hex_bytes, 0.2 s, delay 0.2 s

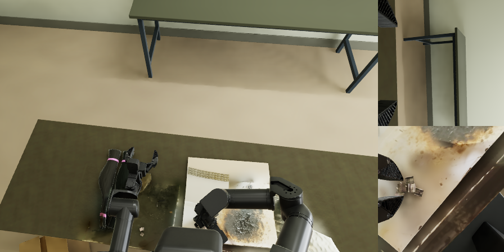R 73 1319 214, 0 100 0, -82 0 -58, 24. L -219 1226 567, 14 26 96, 99 1 -15, 105. Camera 1374, 1 87 50, 100 -1 0

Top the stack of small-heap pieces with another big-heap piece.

80180C7FF800800800C3E800800800800800800000
